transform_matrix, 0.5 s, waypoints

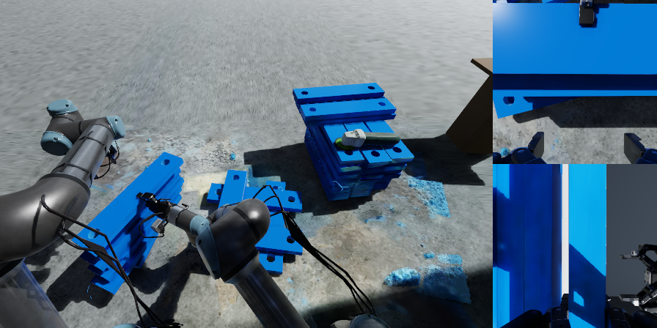R 522 435 307, 49 87 -1, 0 1 100, 35. L 607 577 397, 0 0 -100, -88 48 0, 87. Camera -62 -12 1117, 68 0 -73, -3 -100 -2
right matrix: -0.873 0.002 0.487 0.522 0.487 0.007 0.873 0.435 -0.001 1.000 -0.007 0.307; gripper: 0.035
left matrix: -0.479 -0.878 0.000 0.607 -0.878 0.479 -0.003 0.577 0.002 -0.002 -1.000 0.397; gripper: 0.087

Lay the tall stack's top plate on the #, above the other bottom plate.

right matrix: -0.889 0.025 0.457 0.467 0.458 0.048 0.888 0.282 0.001 0.999 -0.054 0.305; gripper: 0.000
left matrix: -0.479 -0.878 0.001 0.607 -0.878 0.479 -0.003 0.577 0.002 -0.002 -1.000 0.397; gripper: 0.088
